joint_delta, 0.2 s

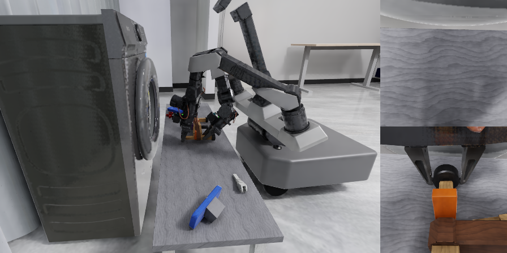R joints 68 157 -97 -5 -64 49, 257 86 329, 70 -11 -70, -8 -99 8, 19. L joints -36 134 -77 -2 15 -25, 365 76 324, 25 -10 -96, -8 -99 8, 32. Camera 451 1023 770, -12 -92 -37, -99 13 -1

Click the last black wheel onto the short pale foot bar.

R500500500500500500481 L496495518489500497468
